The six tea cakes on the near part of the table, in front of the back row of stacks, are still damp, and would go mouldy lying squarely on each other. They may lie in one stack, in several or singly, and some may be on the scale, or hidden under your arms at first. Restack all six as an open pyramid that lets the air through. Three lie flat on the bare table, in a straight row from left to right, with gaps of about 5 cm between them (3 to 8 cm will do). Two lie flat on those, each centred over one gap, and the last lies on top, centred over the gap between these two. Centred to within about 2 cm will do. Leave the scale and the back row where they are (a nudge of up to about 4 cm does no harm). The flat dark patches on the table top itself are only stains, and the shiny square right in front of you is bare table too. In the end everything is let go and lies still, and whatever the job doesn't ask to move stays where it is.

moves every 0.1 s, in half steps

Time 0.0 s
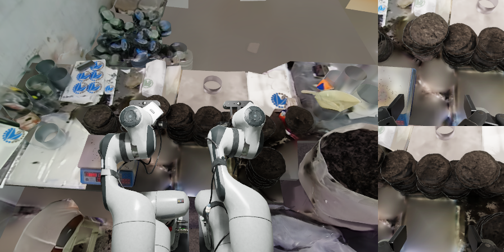C558 R554717383498589545600502501090e539669234 L459715382501589546600500499089e474670233

R507510514502506496500 L512504497498504494500
R515520525504514492500 L524510497493506490500
R529536546505524486500 L546518491489512483500
R541550560505534482500 L564524490485516475500
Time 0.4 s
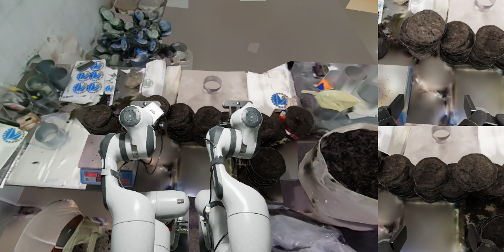C558 R554719386500588548600501498090e539668235 L461716381503589545600497498089e473670233

R543548556503534480500 L562522493485518475500
R549552559503536480495 L564520494485520475500
R554550563505538480495 L568520494484520473500
R549542557505534482495 L560514495485518475500
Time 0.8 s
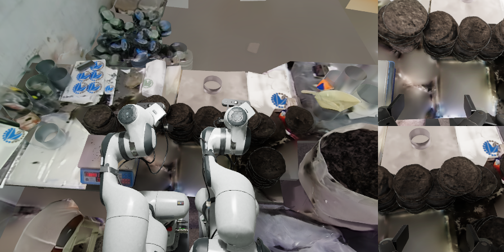C558 R560727396518585549597492479085e530660246 L471721379518591537598484491089e467668235

R551546559505536482500 L562514495485518477500
R555548561505536482500 L566512494485518477500
R551542557505534482500 L560510495487518479500
R553544561505534484496 L564510494489518479500
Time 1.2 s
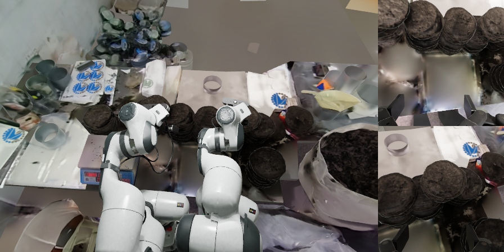C558 R566734402531582548593485465085e523654258 L478724378528591530596475486089e463666237

R558542567507536484500 L566512494489516479500
R556536567507534486500 L564512494491516478500
R560538569505534488500 L566516492491514482500
R564540571505532490500 L568522492493512484500
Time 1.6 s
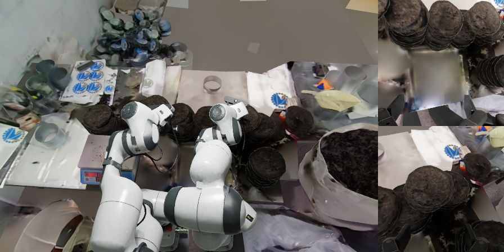C558 R573741410546578544584479450080e514650276 L486726377537589525593466482089e459664240

R564538569507532490500 L566522492495510486500
R570538566506530494494 L568524494499506490500
R576538564506530496494 L568526500504502494500
R573532560506528496494 L566526500506500496500
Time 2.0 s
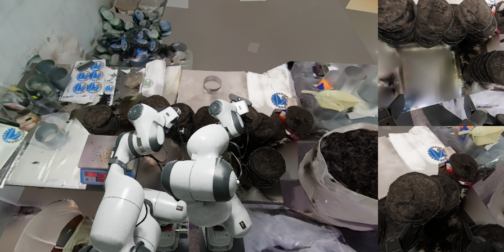C558 R585748418557574536572476435075e511649297 L496731376542588521590462479089e456663242

R579530554504526500500 L566526500508494502500
R583528548502522504500 L566524500510490505500
R582526540500520506500 L566522498512486507500
R588524529499518510495 L566522498515484513500
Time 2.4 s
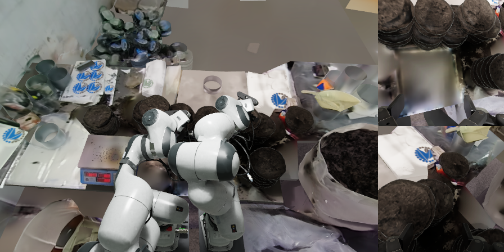C558 R597753423561574530565476428074e516649311 L505736376537589526593467482089e457663242

R589524521497516514495 L566522496519480517500
R585520515497514516495 L560518495519480517500e528522468
R584518505495510522500 L560520495519478519500
R584516495493508526500 L558520497521478521500
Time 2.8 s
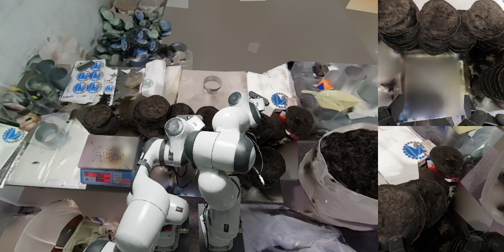C558 R610757423558578523560478423070e529647317 L515740376523591535597480488089e462663240

R574514494493502524500 L548518501519478519500
R573514484494498530500 L550522505517480519500
R571512474494494534500e669494445 L555526509513480521500
R566510470494492534500 L555530515511480521500
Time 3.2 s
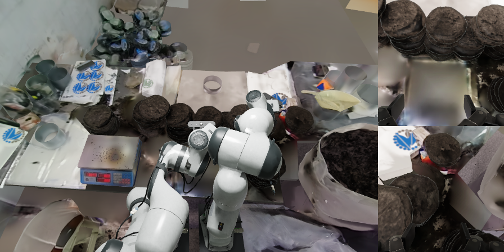C558 R622759419548586519562482423070e547645314 L523744375509589545600492497089e469664239

R562510463494490538495 L567534518505482520500
R554514457494488542495 L579534522501486518500
R546514457496488540495e618520429 L577530524497490514500
R538514454498486540500e608524426 L585532523493496510500
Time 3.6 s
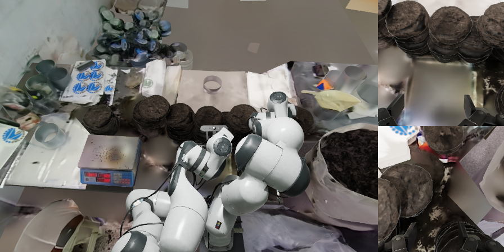C558 R631761412533593517567489426064e564646306 L531749375497588547600501503089e479662242

R531514450498486540500 L589534523488498507500
R525512449498486538500 L589534521486500505500
R519512449500486538500 L593536521484504501500
R515512449502484538500 L597538519482506499500
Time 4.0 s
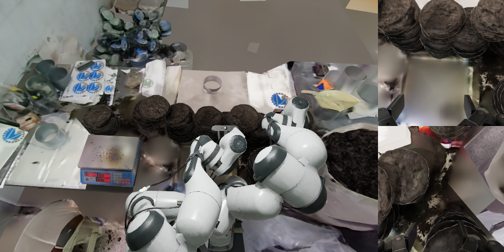C558 R637765403516597516572499431064e577650297 L543754376493590543600506503089e488656252

R513510451504484538500 L595538519480508497500
R509510449506484538500 L599538517478510493500
R507512450506484538500e560544435 L601538516475512491500e527458635
R505512452506486536500e553542441 L599536515475512489500e520462639
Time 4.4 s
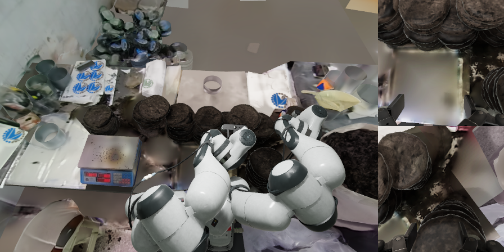C558 R640768393496599516576513437064e587656286 L557761376496594533600505497089e493650268

R503512450506486534500 L601536514473516489500
R499510450506484534500 L603536514473518487500
R497508452506484532500 L603536512471518486500
R497510452508484532500 L607536510469518482500
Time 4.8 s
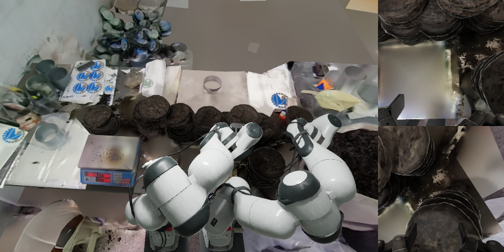C558 R641772384481597516578525442064e593662280 L568767377499597524599504487089e494646289

R497510452508486532500 L613534508467518478500
R495510454508486532500 L612530504463518474500
R493508452510486532500 L618534499456518470500
R493508452510486532500 L610544496453520475500
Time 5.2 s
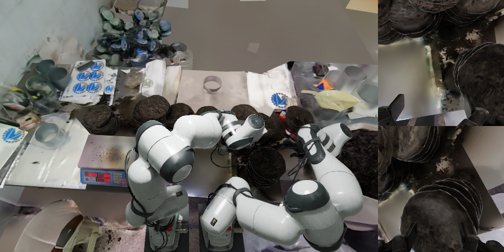C558 R641775376467593515577536448064e598668274 L583771379511599510597491478089e484649321

R494506458510486530500e525536475 L594544493461518484500
R494506460510488528500e523534481 L590540491467520488500
R494504464507488526500 L582532495473522489500
R492502470505488522500 L572522502479520491500
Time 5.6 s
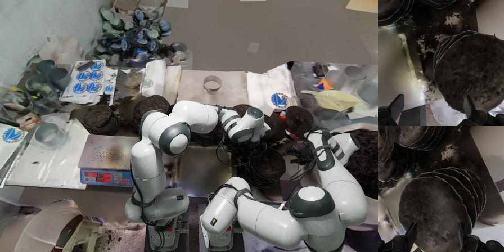C558 R641778368456588516575546453064e601672271 L594777377519598491594479472089e482659342

R493498478505490520500 L560518507484518493500
R493496490505492516500 L544514508488514495500
R494494494505494514500 L538512508490512497500
R492494496505494512500 L532510506492512498500
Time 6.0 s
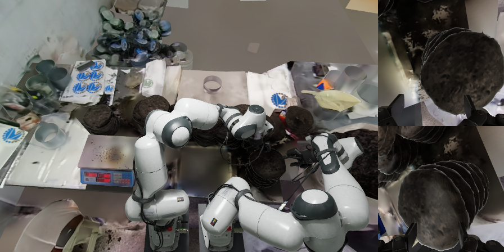C558 R641779365450586515574551456064e603675270 L600779377522596484591474469089e483666350

R492494494505494512500 L530510506494510498500
R494494494505494510500 L528508506494510498500
R494494494505494510500 L528510506494510498500
R494494496503494510500 L526510507494510498500
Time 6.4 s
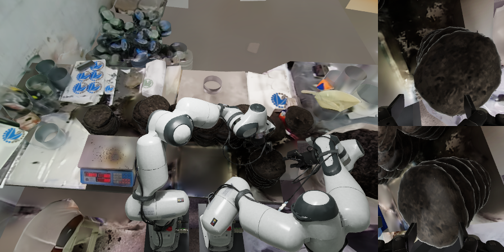C558 R641780363447584514573553458064e604677269 L604780377523595480590471467089e485670353

R494494496503496512500 L526510507494510496500
R496492500503496510500 L520506505496508498500
R496492502504498508500 L514504505498506498500
R494490504504498506500 L510502505
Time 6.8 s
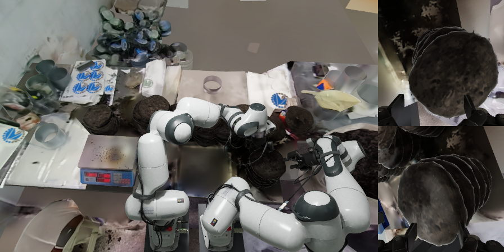C558 R641780362445583514572555458064e605678269 L606781377524594477589469466089e486672355

R494490504504498506500 L508500506
R494488504502498506500 L506500506
R494488504502498506500 L506500506
R496490504 L506500504
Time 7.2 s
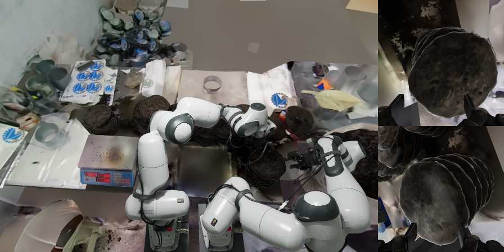C558 R641780362444582514572556459064e605678269 L606781377524594477588469465089e486672356

R498494504 L504502504
R498498504 L502502502
hold
hold
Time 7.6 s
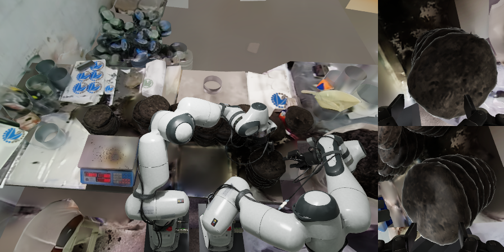C558 R640779362443581514571557460064e605678270 L607781377524594477588469464089e487673356

hold
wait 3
R504516498500500498500 L504512500
R506530498502498496500 L508526498502498500500
R508550496 L510546495
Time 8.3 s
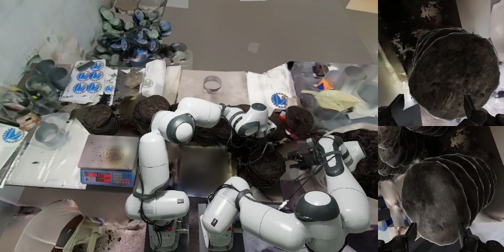C558 R640781362443581514571558460064e606679270 L606783377523595477588470463089e487674356

R510566495 L514562493
R508578498 L518570495
R506584500 L518574497500494496500
R504576502500498494500e519524509 L518566501500494496500
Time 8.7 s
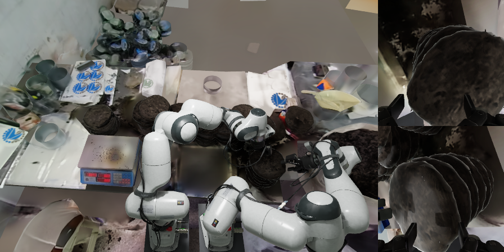C558 R641789361442580515571558460064e608682270 L606792377522595477588471462089e490677358

R504566502500498494500e515518511 L520554503500494498500
R502540500498498492500 L522532505500494498500
R500520500498500492500 L524514503500494498500
R498504500497500490500 L522514497
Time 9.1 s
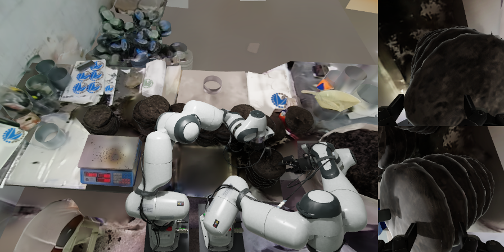C558 R640796362442580516570559460064e610685272 L608797377522595477588470462089e492680360

R494498496495500490500 L522514491
R488496497496500492500 L521514489
R482494497498500492500 L523512485
R478494497498502494500 L525512483498494500500
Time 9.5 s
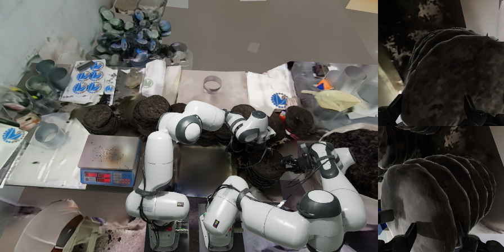C558 R639796363442580516570559461064e610685272 L610797377522595478588471462089e493681360

R476494497498502494500 L529512482496494498500
R474492497498504496500 L529510482496494498500
R472492498 L529510482496494496500
R462490502498504500500 L535506480494494494500
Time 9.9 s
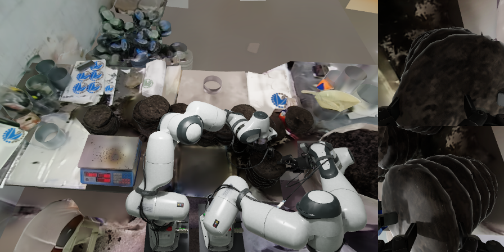C558 R638796364442580516570559461065e610685271 L611797376522595477588470462089e495681360

R452488509498502504500 L545504475493494490500
R437486516500502508500 L560502467491492486500
R421484522501502512500 L576498458489492483500
R417478523501502514500 L576490456489492483500
R413474523501502516500 L577484452487492481500
R413454523501502518500 L571460450487492481500
R411434523501502518500 L567438446485492481500e500492496
R413414523501502518500e468454496 L565418444485492479500
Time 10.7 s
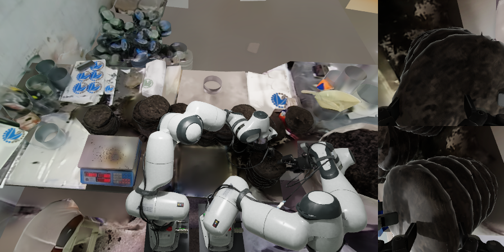C558 R639794364442579518570560461065e609684271 L612796376523594476588469463090e494681360

R411398521501500518500e462444498 L563400442487494481500
R409406519499498518500 L559404443489496483500
R407420517497494518500 L557412443491498484500
R405440517497494518500 L555432443493498484500
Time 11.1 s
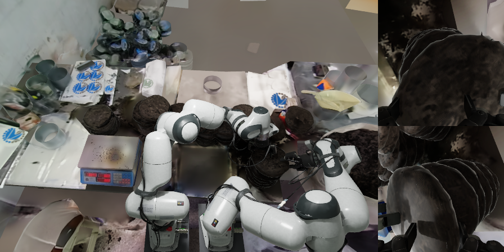C558 R640785364442579519569560460065e607680270 L613788376525593475587467464090e492679359

R405456517499494518500 L555448443493498484500
R405464519499494520500 L557458443491498484500
R405468519499494520500 L555460441491496484500
R405468519499494520500 L555462441491496484500
R407468519501496520500 L557460443491496484500
R407468519501496520500 L557460443491496484500
R407468519501496520500 L557460443491496484500
R387468528501494518500 L537460450491496482500
R370470539501494516500 L518458457491494482500
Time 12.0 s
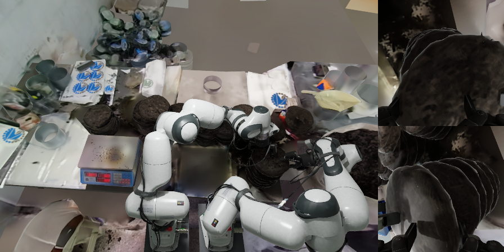C558 R639784364442579518569560460065e606679271 L612787376525594475587467464090e490678359

R345470553501492516500 L494458470493490482500
R354470548501494516500 L504458466493492482500
R345474551499494514500 L496460470495490482500
R366474537497496514500 L520460459495492482500
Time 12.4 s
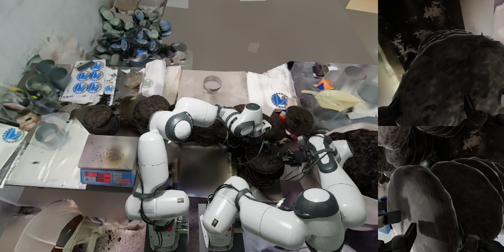C558 R630784370441579517570561463065e605677272 L603787381526593475588467467090e484676359

R358476540497496514500e473460512 L514462463495492482500
R346478545497496514500 L502462468495490482500
R358478540497496514500 L514462463497492482500
R346478545497494512500 L502464470497490482500e472462471
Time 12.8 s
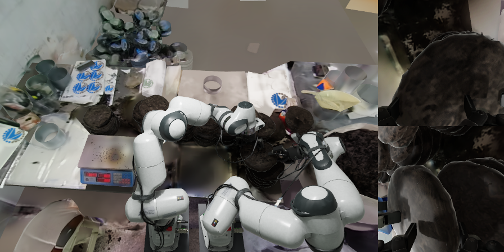C558 R623784373440579517571561465065e604675273 L595787384527593476589466469090e478674358

R340480545495492512500 L496464472497490482500
R356480538495494512500 L512464465497490482500
R346482541495494514500 L502464468497490484500
R338482541495492514500 L496464470497490484500
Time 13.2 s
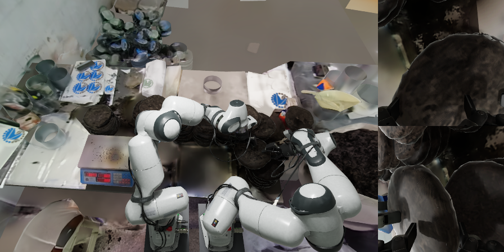C558 R614784377440579515572561467065e603673275 L586787387528593476590466471090e473671356

R354484536495494514500e478466529 L512466465497490484500
R346484539495494512500e478464533 L506466470499490484500
R338484537493494512500 L500466470499490484500
R355484528493494510500 L516466463499492484500
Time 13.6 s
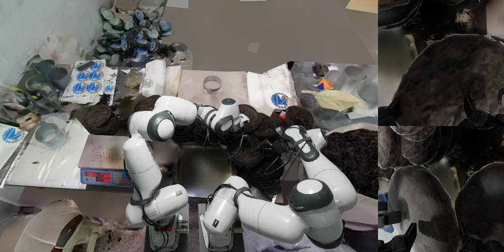C558 R605784382439578513573561469065e602671277 L576787390528593477590466474090e467669353

R343484529493494510500 L506466466499492484500
R337484531495494512500 L500468468499490484500
R355484526495494512500 L518468463499492484500
R343486525495494512500e481474527 L508470465499490484500e486466461
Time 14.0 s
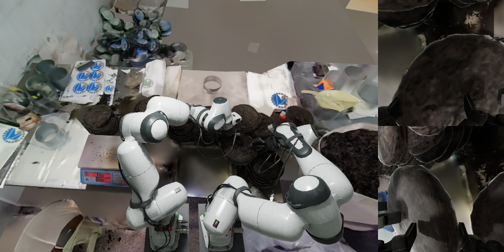C558 R595783385439579511574561471065e601669280 L567787393529593478591466476090e461666350

R335486525495494512500 L500470468499490484500e484464457
R351486520495494512500 L516470465499492484500
R343486519495494510500 L508472467501490486500
R335486515493494510500 L502472468501490486500
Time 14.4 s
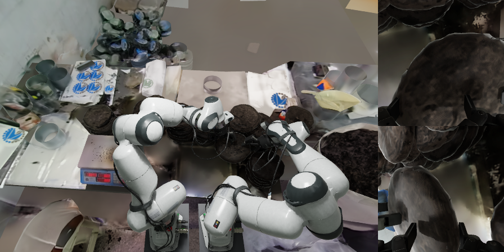C558 R586783388439579510574561473065e600668282 L557787394530593479591466478090e456664346

R352488510495494510500 L520472465501490486500
R340488507493494512500 L508474464499490486500
R336488505495494512500 L502476464499490486500
R352488502495494512500 L520476463501492486500
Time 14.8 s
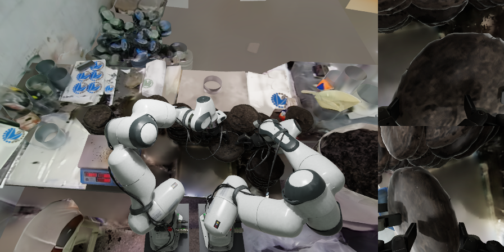C558 R576783390439579508575561475065e599666284 L547786395530593480592466481090e451662342

R344488499495494510500e481478523 L510476461501490486500
R335488493493494510500e479476523 L502478458501490486500
R351488492493494510500 L518478457501490486500
R345490487493494510500 L512480457501490486500e493472454
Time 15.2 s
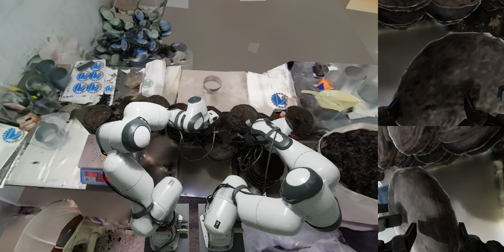C558 R567782390438578507575561477065e597665286 L537786395531593481592466483090e446660337

R339496483493492510500 L506486456501490486500e493474452
R357496484493494510500 L522486459501492488500
R347500478493494510500 L512490461503490488500
R342502477493494510500 L506492462503490488500
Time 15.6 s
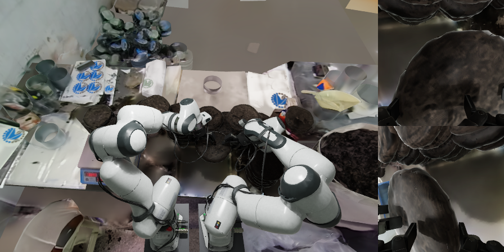C558 R557783390438578505576561479065e597664288 L528787393531593481593466485090e443658331

R359498478493496510500 L522490465503490488500
R352508472493494510500 L516502465503490488500
R350518468492494508500 L510512465503490488500
R342526465492492508500 L502520464503490488500
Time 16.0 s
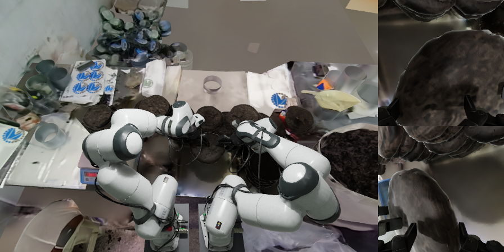C558 R550785390438578504576561481065e596663290 L520788391532593482593466487090e441657327

R358520466493494510500 L518514467503492488500
R358528464491492511500 L518524465503492488500
R358536460490492509500e500502564 L518534467503492488500
R351544458492492508500e502506574 L512542465503492488500
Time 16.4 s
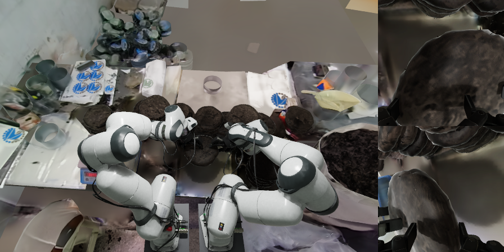C558 R540790389438579503577561482065e597663296 L511793389532593483593466490090e438657324

R366532459492492508500 L526530468503494488500
R365536455492492508500 L528536468503494488500
R363540453495490510500 L530542468503494488500
R359550452495490510500 L528552468503492488500
